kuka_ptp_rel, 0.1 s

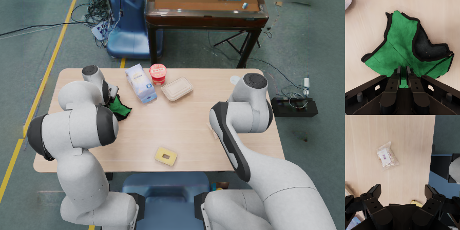R joints -1 -40 0 -153 -1 113 44, 335 -254 301, 0 -1 -100, -100 -2 0, 85. L joints -5 21 16 -126 -6 147 72, 548 363 76, 1 4 -100, -98 20 0, 10. Camera -1 7 1105, 42 -2 -91, -1 -100 2

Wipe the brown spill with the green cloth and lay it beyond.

L: PTP_REL {A1 0.28, A2 0.69, A3 -0.13, A4 0.68, A5 -0.14, A6 -0.02, A7 0.28}
L: GRIP(0.0)
